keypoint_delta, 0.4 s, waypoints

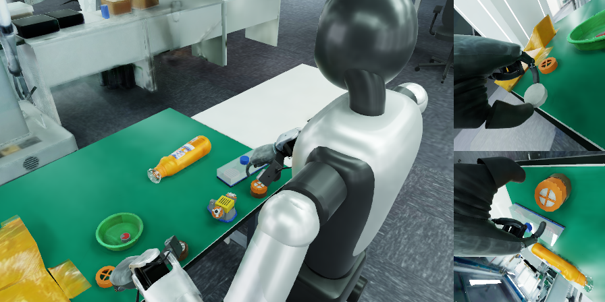R 123 807 966, -2 100 4, -94 -3 34, 82, tips 36 85 126, 40 165 138, 23 110 67, 1 114 69, -21 114 67. L -224 833 566, 1 100 -2, 95 -2 -30, 41, tips 77 -114 112, 70 -136 139, 47 -101 73, 25 -111 71, 5 -114 70. Camera 886, 0 58 81, 100 0 0

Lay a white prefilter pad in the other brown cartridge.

R500500500504500498496500502t500500500i500499500 L583468628483503496502498517
